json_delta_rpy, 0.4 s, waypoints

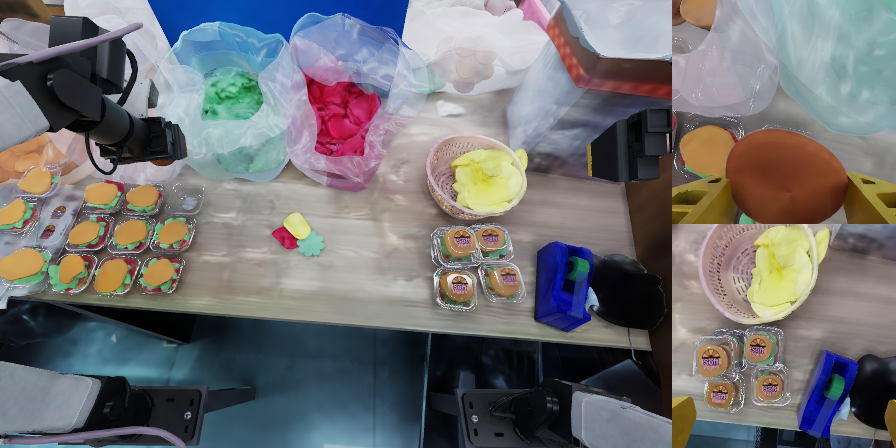R 274 -351 310, 44 0 -90, 3 -100 1, 94. L 411 314 159, 45 11 -89, 16 -99 -4, 50. Camera 53 -3 569, 46 0 -89, 1 -100 1

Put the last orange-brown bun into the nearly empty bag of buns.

{"right": {"position": {"x": 0.0, "y": 0.0, "z": 0.2}}, "left": {"position": {"x": 107.5, "y": 135.8, "z": -19.2}, "rotation": {"roll": -0.4, "pitch": -9.7, "yaw": 15.8}, "grip": 0.49}}
